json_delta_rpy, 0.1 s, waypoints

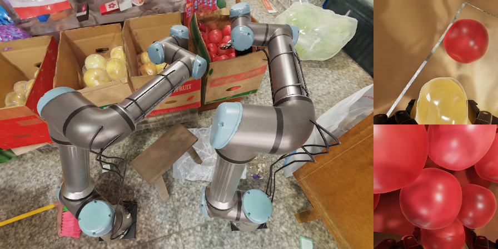R 564 -362 109, -17 -28 -94, 44 -88 18, 64. L 544 -30 33, -21 7 -98, 73 68 -11, 75. Camera -107 -39 795, 52 -2 -85, -7 -100 -2

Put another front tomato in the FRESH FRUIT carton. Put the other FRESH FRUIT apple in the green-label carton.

{"right": {"position": {"x": 0.3, "y": 0.0, "z": 0.1}, "rotation": {"roll": 0.5, "pitch": 0.1, "yaw": 0.0}, "grip": 0.63}, "left": {"position": {"x": 0.2, "y": -0.2, "z": 0.6}, "grip": 0.40}}
